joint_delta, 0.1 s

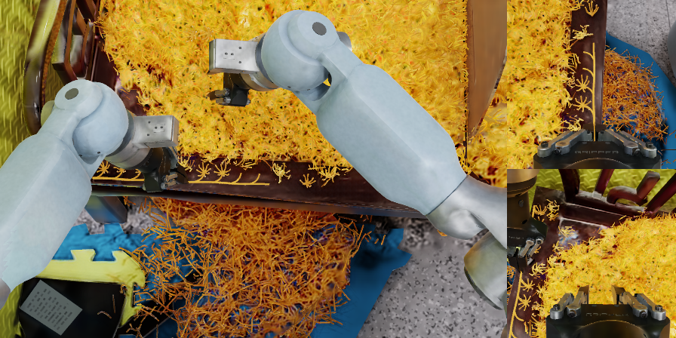R joints -13 79 -15 69 -28 -38 -63, 619 40 105, 29 38 -88, 95 -17 24, 33. L joints 5 -58 42 -67 2 14 66, 500 105 10, -7 -34 -94, -98 20 -1, 3. Camera 114 58 1286, 29 -5 -96, -17 -99 0

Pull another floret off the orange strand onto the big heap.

R454480517542523499499501 L500500500500500500500497
